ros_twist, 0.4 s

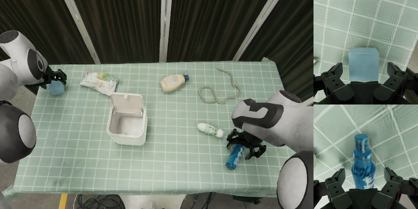R 368 -365 23, -37 21 -90, -51 -86 1, 74. L 656 479 42, 0 0 -100, -25 97 0, 85. Camera 206 -28 884, 40 2 -92, 3 -100 0

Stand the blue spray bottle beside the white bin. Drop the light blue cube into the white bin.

right_twist: {linear: {x: 0.003, y: 0.000, z: 0.004}, angular: {x: 0.00, y: -0.01, z: 0.00}}
right_gripper: {position: 0.074}
left_twist: {linear: {x: -0.001, y: -0.001, z: 0.001}, angular: {x: 0.00, y: 0.00, z: 0.00}}
left_gripper: {position: 0.085}
